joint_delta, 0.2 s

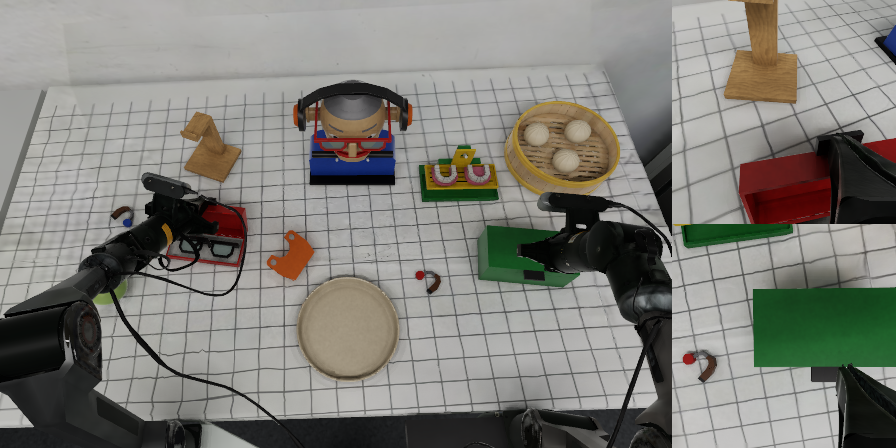R joints -11 75 -49 2 50 -4, 275 -347 139, 31 -4 -95, -14 -99 0, 0. L joints 10 103 -48 70 -27 -49, 440 278 82, 74 -29 -61, -36 -93 1, 0. Camera 4 3 857, 44 1 -90, -3 -100 -3

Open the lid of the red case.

L507495505505491502500
